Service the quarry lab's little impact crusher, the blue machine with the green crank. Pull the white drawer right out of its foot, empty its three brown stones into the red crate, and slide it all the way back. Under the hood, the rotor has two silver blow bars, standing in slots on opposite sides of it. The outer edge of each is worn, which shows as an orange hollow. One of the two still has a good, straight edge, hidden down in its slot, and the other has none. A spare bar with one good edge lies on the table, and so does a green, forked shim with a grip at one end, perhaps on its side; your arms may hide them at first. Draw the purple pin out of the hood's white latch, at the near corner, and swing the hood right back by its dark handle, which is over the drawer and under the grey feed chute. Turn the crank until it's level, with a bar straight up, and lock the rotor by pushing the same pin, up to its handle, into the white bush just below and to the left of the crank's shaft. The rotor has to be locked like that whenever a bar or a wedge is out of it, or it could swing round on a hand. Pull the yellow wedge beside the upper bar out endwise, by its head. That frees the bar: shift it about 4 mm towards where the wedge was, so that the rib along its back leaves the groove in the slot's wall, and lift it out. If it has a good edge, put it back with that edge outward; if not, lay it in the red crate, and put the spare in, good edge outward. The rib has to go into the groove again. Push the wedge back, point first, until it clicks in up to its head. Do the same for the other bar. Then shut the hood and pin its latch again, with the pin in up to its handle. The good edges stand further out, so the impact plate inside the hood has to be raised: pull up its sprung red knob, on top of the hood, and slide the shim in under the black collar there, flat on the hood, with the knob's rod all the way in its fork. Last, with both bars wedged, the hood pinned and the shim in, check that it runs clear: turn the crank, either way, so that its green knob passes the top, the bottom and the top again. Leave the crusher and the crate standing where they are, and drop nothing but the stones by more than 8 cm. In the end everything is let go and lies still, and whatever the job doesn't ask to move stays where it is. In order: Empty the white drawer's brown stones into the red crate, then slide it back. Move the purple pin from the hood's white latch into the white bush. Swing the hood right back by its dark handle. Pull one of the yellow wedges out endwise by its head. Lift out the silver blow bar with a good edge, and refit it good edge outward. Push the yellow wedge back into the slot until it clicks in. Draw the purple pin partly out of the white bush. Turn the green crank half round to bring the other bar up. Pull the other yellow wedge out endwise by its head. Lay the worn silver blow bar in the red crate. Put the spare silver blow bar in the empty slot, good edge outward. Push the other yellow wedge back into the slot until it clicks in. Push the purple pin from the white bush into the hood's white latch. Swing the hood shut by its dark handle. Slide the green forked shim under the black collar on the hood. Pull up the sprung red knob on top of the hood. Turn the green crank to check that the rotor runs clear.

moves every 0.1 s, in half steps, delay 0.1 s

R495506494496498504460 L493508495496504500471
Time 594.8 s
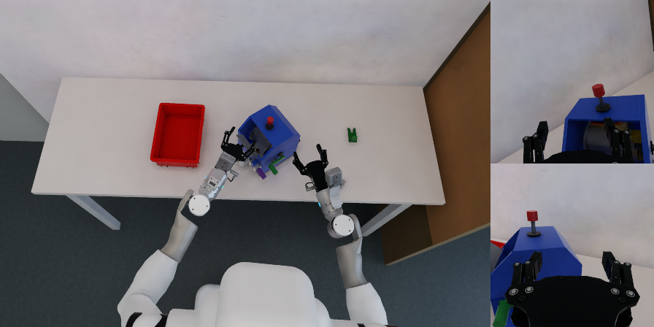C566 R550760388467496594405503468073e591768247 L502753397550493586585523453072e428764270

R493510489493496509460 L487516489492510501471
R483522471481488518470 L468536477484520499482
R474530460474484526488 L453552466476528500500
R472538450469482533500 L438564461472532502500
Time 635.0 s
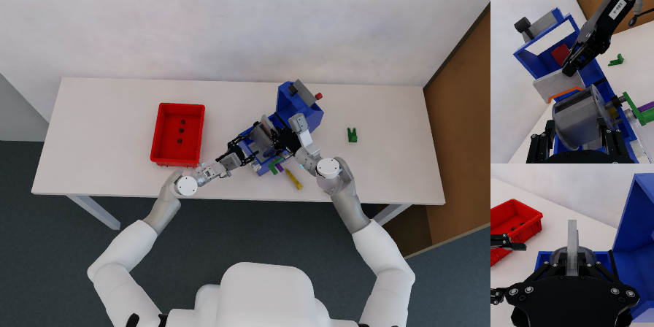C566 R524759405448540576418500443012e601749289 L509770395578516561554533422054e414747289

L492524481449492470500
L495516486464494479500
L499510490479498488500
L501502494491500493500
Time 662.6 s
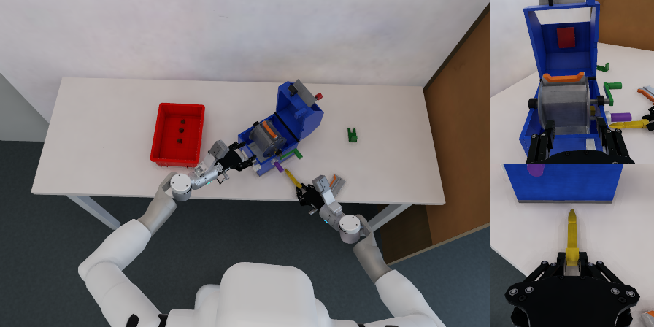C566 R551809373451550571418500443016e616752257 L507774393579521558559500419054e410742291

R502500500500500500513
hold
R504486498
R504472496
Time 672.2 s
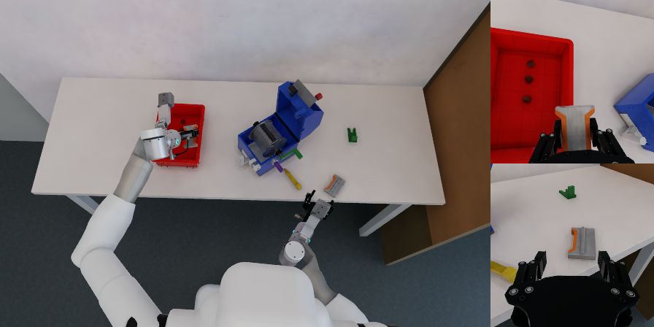C566 R570801359552534578417500556063e584770244 L451773409516583553598481500034e409730300

R505518492498510500500e454506482 L440556507491510535490
R500506498e458504476 L464576505494506521490
R501508494 L484572497495502510490
R502504496 L496554496e498494502
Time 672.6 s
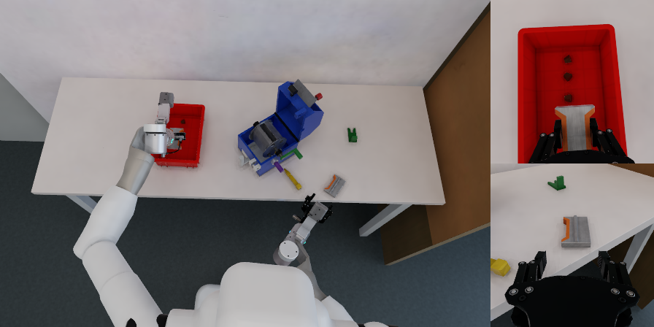C566 R570803358556535575420500560063e576771241 L442785410503588548600500495034e410727304

L500528498e494490501
Re487500489 L494508499
Re487500489 L496500502
R502504496
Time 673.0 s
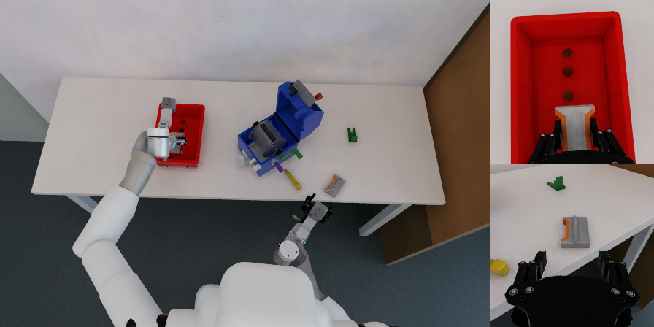C566 R570803358556535575420500560063e575771241 L442789410503588548600499495034e410726304

hold
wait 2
R507506507 L500504500500494502490
R514510517 L504508500500488500490
R527518536 L514524499500478498490
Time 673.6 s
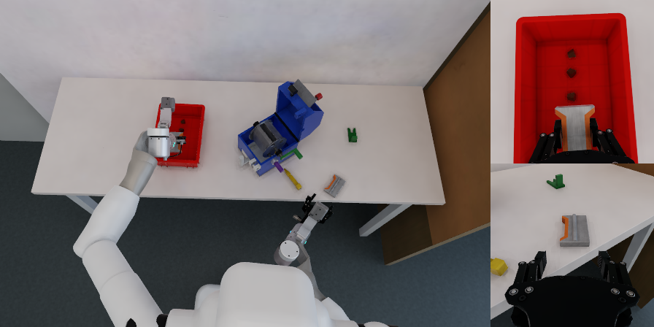C566 R571804359556535575420500559063e574772242 L442789410500588548600500500034e412728305

R537522551502502500500 L516538499498468500490
R536516547e491502533 L516562495496478500490
R527512536e490502527 L512578495498492498490
R518510524 L499576494
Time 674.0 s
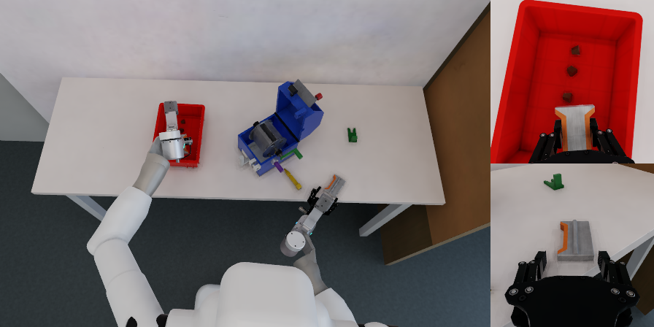C566 R577808367556534575420500560063e574772246 L444797411493588548599500515034e417732306

R516510519 L499564494
R509506511 L500544496
R504502504 L499534494
L500518496
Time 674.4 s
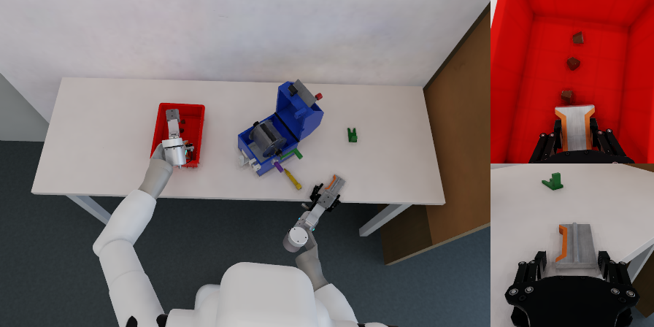C566 R579809370556534575420500560063e574772249 L444808411493588547599500516034e419735306

L502510496
R502500502500502500460 L502504498500500500514
R502500502500502500460 L502504498500500500513
R500500500500500500460 L502504498498500500511
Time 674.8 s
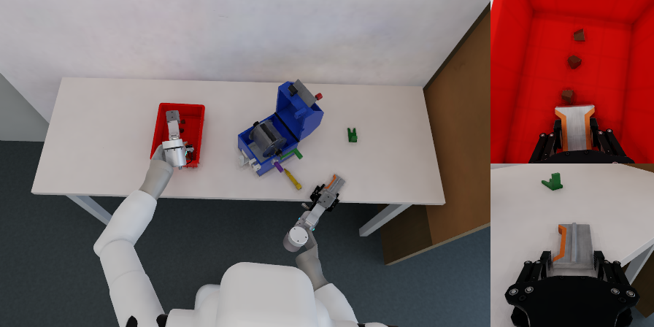C566 R580809370557534575420500560048e574772249 L443809410492588547599500516043e420735306

R500500500500500500460 L502504496
R500500500500500500460 L502502498
R500500500500500500460
hold
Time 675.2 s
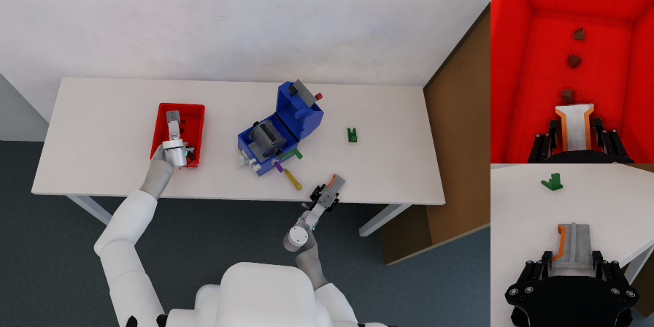C566 R580809370557534575420500560048e574772249 L443809410492588547599500516045e420735306

R498486500 L502486498
R496470500500500502490 L502470498
R482452504502492518490 L502428496
R472446506505484532490 L501398490
R461424510508476545490 L515386489503502494510
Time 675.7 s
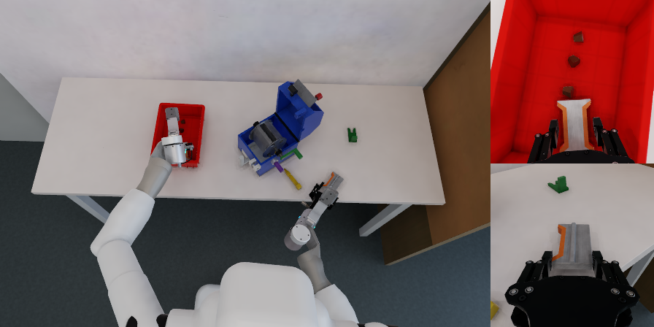C566 R576802371547541578417490555048e576772246 L444797408492589545599500516045e417733305

R451412510507472556490 L525390486503502488510
R449398513511470561490 L552420479504504472506
R451396514512470563490e521496490 L576444475506506457500
R451402514509470561490e514498505 L593464464503506446500
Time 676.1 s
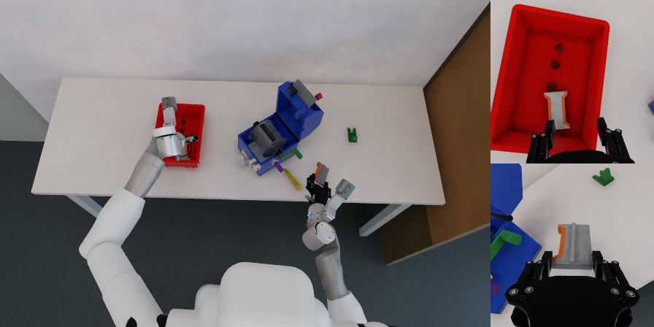C566 R564787373512550586419455537048e579771242 L453780405507588547598484514054e412731303

R447406519511470561490 L601470461503506438500
R444420525512470565490 L603472463502506434500
R442434527510468567490 L601474461502508434500
R440446529508466568490 L601474461502508436500
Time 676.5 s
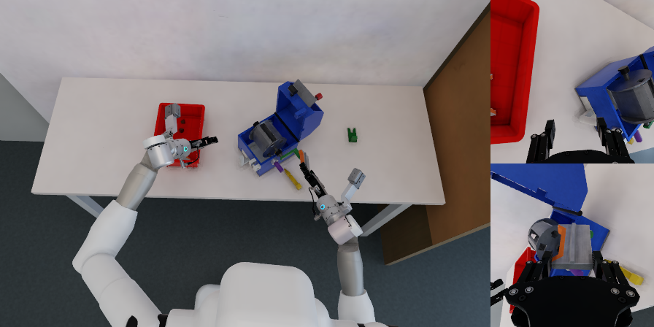C566 R548769377462536585449415513048e580771246 L478771397554569548577436507054e408737294

R441452531508466568490 L599476459500506436500
R446462529505472560490 L605474459500508434500
R454468526505476552490 L607476458500508434500e543568462
R465476517503484536490e511496533 L603478461500506436500e557570467
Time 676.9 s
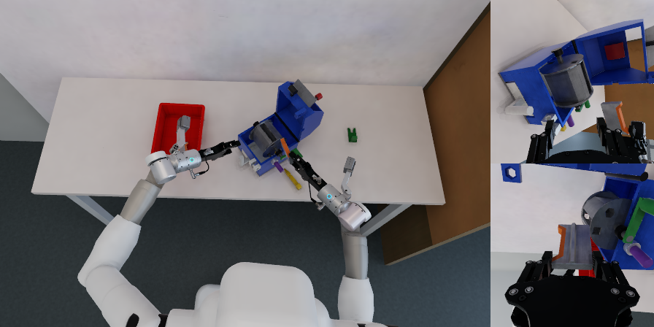C566 R537760381436511576486401502048e579771253 L497764391580540546544410502054e410744288

R481488514502490522490e516494523 L603478459501506438500
R488496505501494508490 L590484472500506452500
R494500503 L581490485499504466500
L560496499498502482500
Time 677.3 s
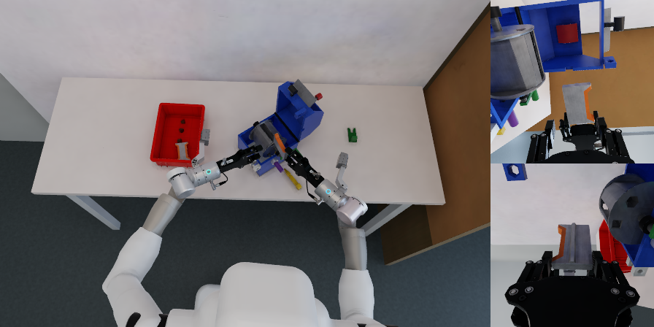C566 R534758383430501572499400501048e580770258 L519758385591502542503400499054e422756285

L545504506497502494500
L519502508
Re510498501 L506498503
Re510498499
